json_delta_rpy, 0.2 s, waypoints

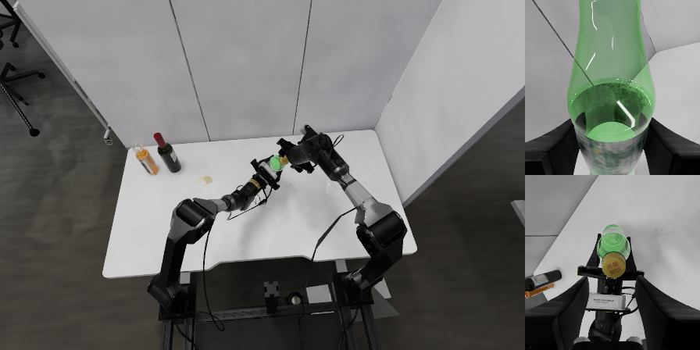R 378 -104 285, 42 27 -86, -55 -68 -48, 48. L 450 -71 151, 75 -64 -14, -61 -61 -49, 55. Camera -136 -6 1068, 51 -1 -86, -6 -100 -3

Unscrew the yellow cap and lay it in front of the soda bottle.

{"right": {"position": {"x": 7.1, "y": 1.2, "z": -11.5}, "rotation": {"roll": -0.1, "pitch": -0.1, "yaw": -0.1}}, "left": {"position": {"x": 0.1, "y": -0.1, "z": 0.2}, "grip": 0.15}}
